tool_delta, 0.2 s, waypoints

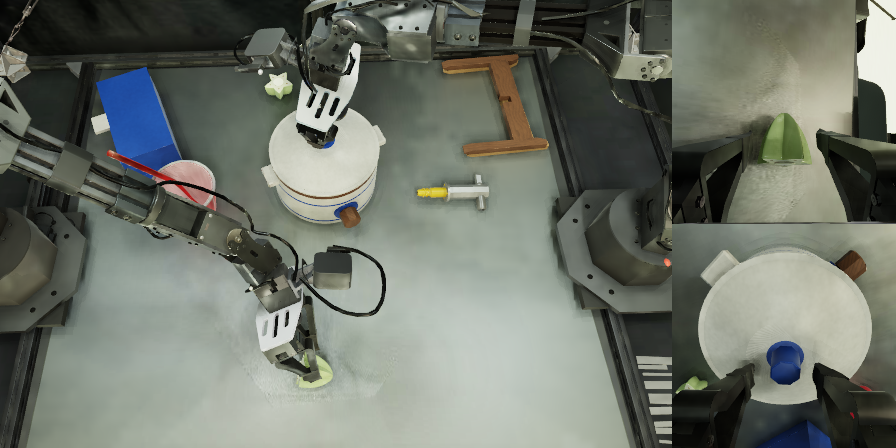R -24 634 470, -19 98 6, -30 0 -95, 47. L -35 740 159, 48 73 -49, 5 -57 -82, 50. Camera 778, 0 90 44, 100 0 0

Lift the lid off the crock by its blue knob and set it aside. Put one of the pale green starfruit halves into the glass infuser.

R503501509500502500499 L495501507500499502499
